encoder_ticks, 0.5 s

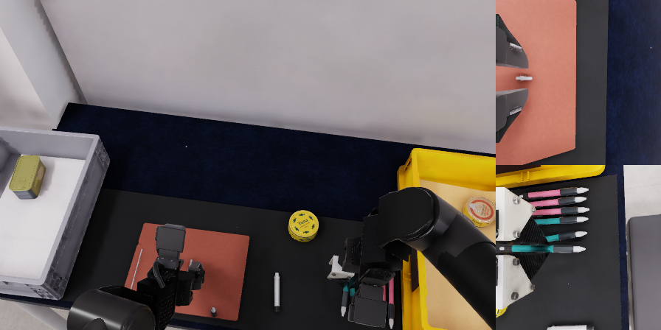R joints -62 -23 86 -47 58 -48 41, 517 -181 59, 11 0 -99, 3 100 0, 10. L joints -7 10 -19 -83 28 41 23, 506 175 44, 64 1 -77, 2 -100 0, 25. Camera 167 -16 1001, 54 9 -83, 16 -99 0
1341,1792,3029,1514,2713,1504,2516,10,1969,2166,1833,1105,2365,2511,2310,25

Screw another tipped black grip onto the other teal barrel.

1347,1833,3053,1588,2744,1509,2456,0,1967,2166,1833,1107,2365,2510,2312,26
